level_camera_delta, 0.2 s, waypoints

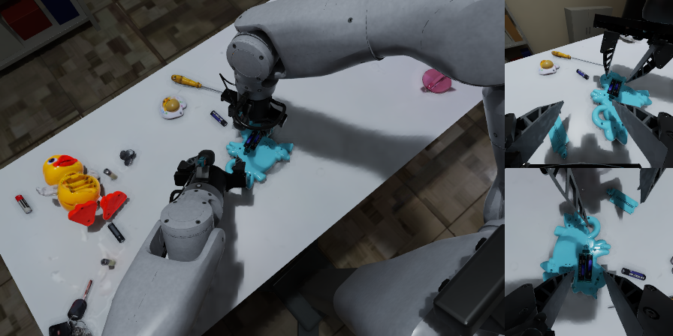R -2 679 309, -7 99 -15, -89 0 45, 45. L -74 676 235, 7 67 74, 100 -6 -4, 81. Camera 747, 0 95 31, 100 0 0

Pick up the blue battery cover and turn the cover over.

R500500500500500500501 L486503498493479497501
